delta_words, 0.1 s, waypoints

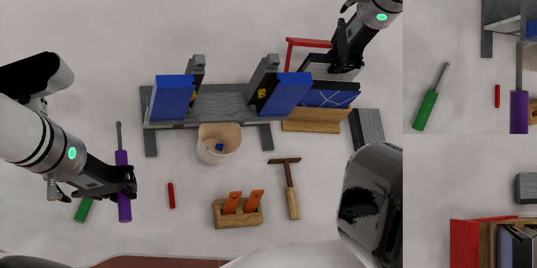R 359 724 467, -1 100 1, 3 1 -100, 20. L 21 723 219, 50 87 3, 86 -50 11, 17. Camera 860, 17 90 40, 98 -18 0

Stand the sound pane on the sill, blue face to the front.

R right 2 up 41 away 2 tipaway 0 close 20 L right 1 tipaway 0 close 17
